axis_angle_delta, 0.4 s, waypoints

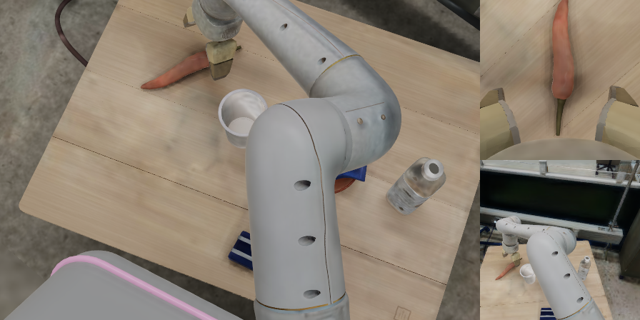R 639 286 67, -20 17 -97, 64 77 0, 101. Camera 149 -7 1310, 25 11 -96, 41 -91 0

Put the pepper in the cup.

position: 0.1 0.3 -5.0; rotation: 0.25 0.04 -0.97 0.1; gripper: 7.0
